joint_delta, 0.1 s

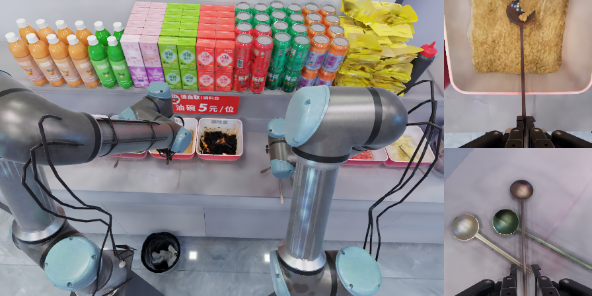R joints 92 -58 129 -168 -101 237, 484 -254 26, 13 -19 -97, -83 -56 0, 20. L joints 58 -72 119 -127 -96 149, 440 200 124, -20 -1 -98, -1 -100 1, 7. Camera -132 1 1052, 56 -1 -83, 2 -100 3

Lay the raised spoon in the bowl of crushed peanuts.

R500502501497501495480 L501503498503498501516
